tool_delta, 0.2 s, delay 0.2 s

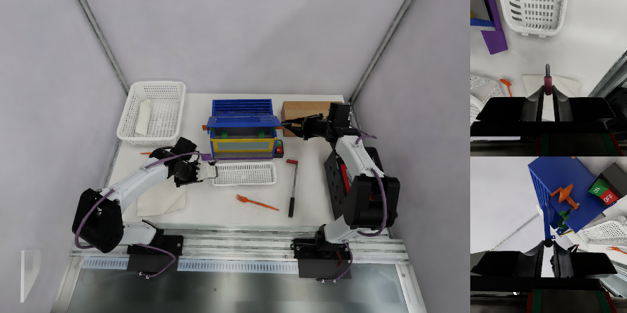R 204 737 578, -57 52 64, 1 78 -62, 19. L -192 877 409, 23 95 20, 14 17 -98, 15. Camera 960, 0 86 51, 100 0 0

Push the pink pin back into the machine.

R503535506499498500481 L503428489520510516485
